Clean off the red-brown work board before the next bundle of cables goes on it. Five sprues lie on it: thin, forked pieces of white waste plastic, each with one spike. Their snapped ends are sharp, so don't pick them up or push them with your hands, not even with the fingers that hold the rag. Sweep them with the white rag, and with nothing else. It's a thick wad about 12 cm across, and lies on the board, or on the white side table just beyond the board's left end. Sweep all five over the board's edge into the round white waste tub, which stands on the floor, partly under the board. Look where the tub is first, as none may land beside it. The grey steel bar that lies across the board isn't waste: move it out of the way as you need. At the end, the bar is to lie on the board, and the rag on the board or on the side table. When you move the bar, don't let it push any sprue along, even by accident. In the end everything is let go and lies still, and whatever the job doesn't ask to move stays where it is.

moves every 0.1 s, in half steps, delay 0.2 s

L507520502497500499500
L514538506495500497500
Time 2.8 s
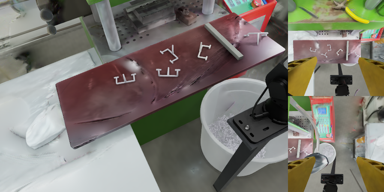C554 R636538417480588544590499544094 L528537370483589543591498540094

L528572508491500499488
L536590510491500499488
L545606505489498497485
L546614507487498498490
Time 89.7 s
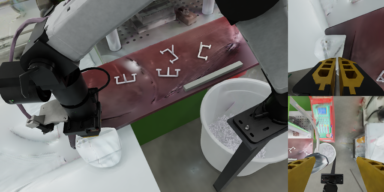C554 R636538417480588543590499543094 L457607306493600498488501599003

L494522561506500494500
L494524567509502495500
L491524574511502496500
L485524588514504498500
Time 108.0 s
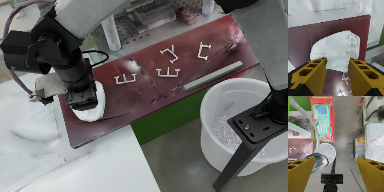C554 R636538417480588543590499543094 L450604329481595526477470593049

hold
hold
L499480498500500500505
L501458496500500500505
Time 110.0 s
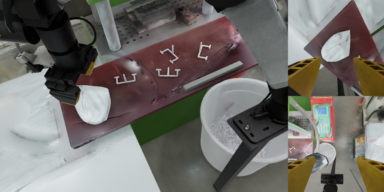C554 R636538417480588543590499543094 L451593329487599507527496596072

L492510509491510499500
L492510509493506498500
L493508511496506499500
L495508512496506499500
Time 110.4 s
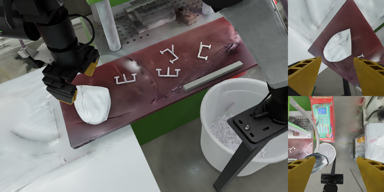C554 R636538417480588543590499543094 L451593329487599503535501594072

L497506511
L495504506
hold
hold
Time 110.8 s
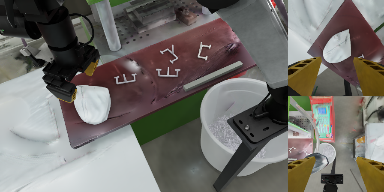C554 R636538417480588543590499543094 L450594331487599502538503593072

hold
hold
L507522496502496499500
L514544490504494499500
L523568487505494496500
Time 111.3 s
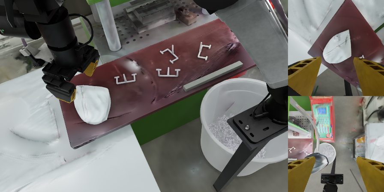C554 R636538417480588543590499543094 L450594331486599502538503592072

L533572486506492494500
L525562486505492496500
L519554488505492496500
L514550490505494496500
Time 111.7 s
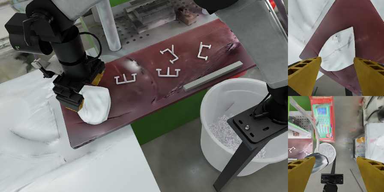C554 R636538417480588543590499543094 L451605330487599502538503593072

L515556489505494494500
L519550488504494492500
L525548486503494491500
L527546485501492489500
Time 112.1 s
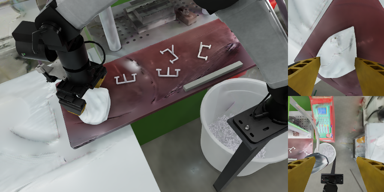C554 R636538417480588543590499543094 L450608331484599503538503593073

L527544485501494489500
L527544485501494489500
L527544487501494489500
L527544487501494489500
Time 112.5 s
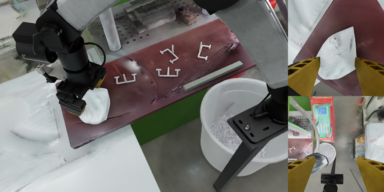C554 R636538417480588543590499543094 L450609331483598504538502593073

L529544485500494487500
L529544487500494487460
L527542487501494489460
L531554486500494485460
L537566484500494481460
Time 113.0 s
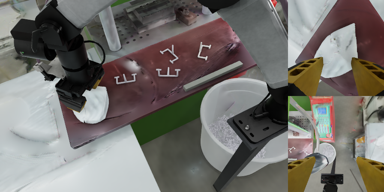C554 R636538417480588543590499543094 L449606331480598504537503593048

L537564484500494481460
L537564484500494481460
L537564484498494482490
L537564484500494481490
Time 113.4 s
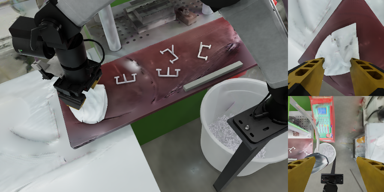C554 R636538417480588543590499543094 L449606331480598504537503593048

L537564484500494481490
L538564486500494481490
L537564484500494481490
L537564484498494482490
L537564484500494481490
L537564484500494481490
L538542486500494481490
L537520484500494481490
L533488486499494484490
L527458487500494485490
L509428489501494496490
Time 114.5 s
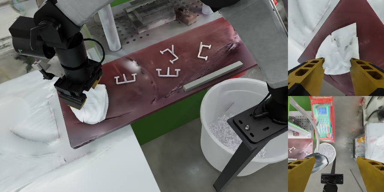C554 R636538417480588543590499543094 L451606330483598504537503593048

L491406492503494503490
L488398495503500510490
L488400495504504511490
L494422495502520514490
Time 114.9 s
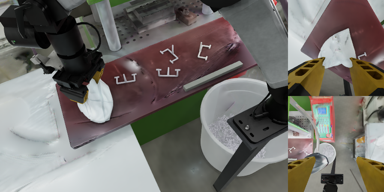C554 R636538417480588543590499543094 L454597330492600503537501593048

L495436497499534517490
L503448497498548520490
L508452498496560522490
L513460500496568520490
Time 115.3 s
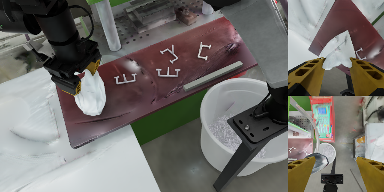C554 R636538417480588543590499543094 L454590330490599503550503587048

L519468500493572517490
L520476502493572517490
L520476504493570517490
L516474505497560516490
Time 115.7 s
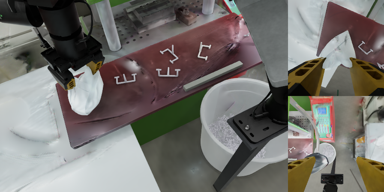C554 R636538417480588543590499543094 L455588330483598504575510565048

L514472506498550513490
L513474507501534510490
L513478507504520507490
L510478505506510506490
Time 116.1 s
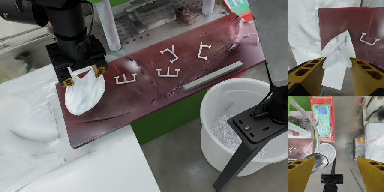C554 R636538417480588543590499543094 L457587330480598505588515545048

L511478507506506506490
L509478508507504508490
L508478506509502508490
L508478504506500506490
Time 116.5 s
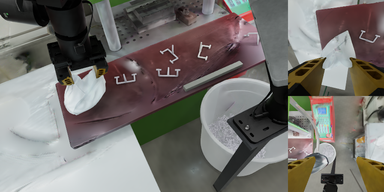C554 R636538417480588543590499543094 L457587330480598505590516539048

L504486505
hold
L502504499
L502504499
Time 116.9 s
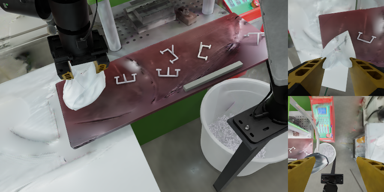C554 R636538417480588543590499543094 L458584330477597508590518539048

hold
hold
hold
hold
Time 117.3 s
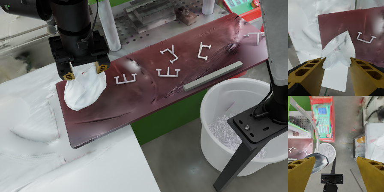C554 R636538417480588543590499543094 L459584330477597508590518539048

hold
L501522504499500498490
L502546508
L503570516498498494490
L500582521498498492490
L498578534497498490490
L503584537496498487490
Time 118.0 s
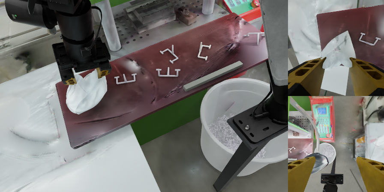C554 R636538417480588543590499543094 L458589331475596509590520540048

L531572539499498484490
L554554538501498483490
L571540539503498484490
L572520545507500487490
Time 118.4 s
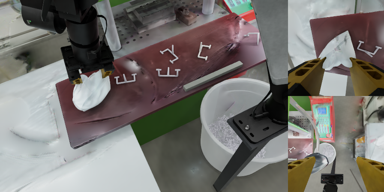C554 R636538417480588543590499543094 L459597338477597510590517539048

L577506552510500491490
L578510555512502490490
L582510554512504490490
L582510556510506491490
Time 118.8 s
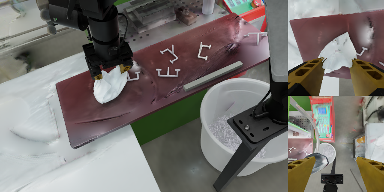C554 R636538417480588543590499543094 L472600345482598513592511538048

L585508557508508493490
L583504560508512498490
L585500557506514500490
L584502556505516503490
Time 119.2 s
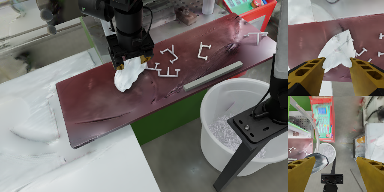C554 R636538417480588543590499543094 L484601353485597518594508534048

L587504551503520501490
L589504546500522500490
L576504535498520501490
L561504529497516503490
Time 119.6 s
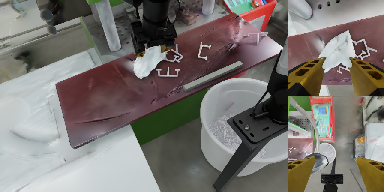C554 R636538417480588543590499543094 L500600363486596523597509521048

L534506515496508501490
L514506504
L501506496
L500506494
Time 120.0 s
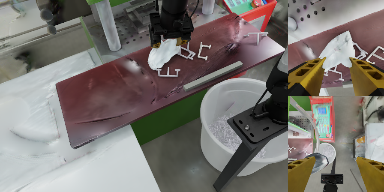C554 R636538417480588543590499543094 L508600367487596525599510513048

L500506494
L500506494
L501506496
L501506496
L501506497
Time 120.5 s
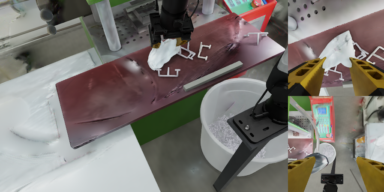C554 R636538417480588543590499543094 L508600367487596524599510514048

L501506497
L502506499
L504504499
L502504499
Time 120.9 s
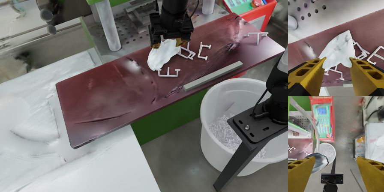C554 R636538417480588543590499543094 L508600366486596523598511514048

L502504499
L502504499
L502504499
L502504499
L502504499
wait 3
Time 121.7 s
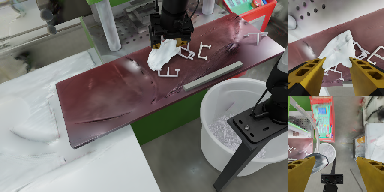C554 R636538417480588543590499543094 L508600366486596523598511514048

hold
hold
L523500506499512503490
L543500512495524504490
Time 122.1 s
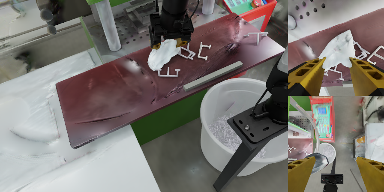C554 R636538417480588543590499543094 L508601366487597522598511514048

L567500515493532504490
L578490516494534506490
L588488513495526506490
L589486510495518504490
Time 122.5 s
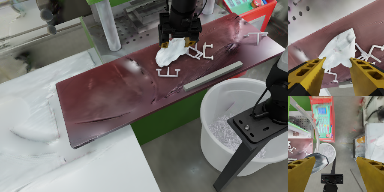C554 R636538417480588543590499543094 L516603369490597520599510502048

L590488506496506501490
L590488506497496499490
L592490505497490499490
L592490507499486498490
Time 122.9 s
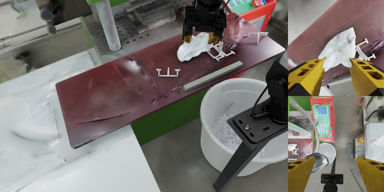C554 R636538417480588543590499543094 L536603371494599516599508487048

L590490506499484498490
L588490506501484497490
L582490508504484499490
L576490508504484499490
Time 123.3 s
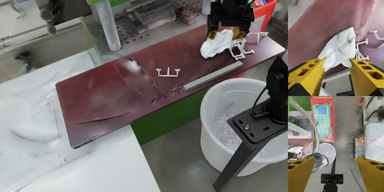C554 R636538417480588543590499543094 L551603372497599512599505487048

L571490507506484498490
L570490510506484500490
L573490511506486500490
L571490512506486500490
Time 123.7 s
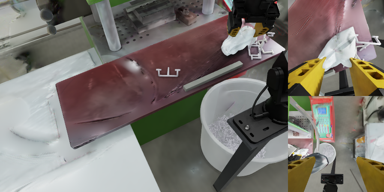C554 R636538417480588543590499543094 L566603373498599511599503489048

L570490516506486498490
L571490520506484498490
L560474525508486498490
L548456525508488498490
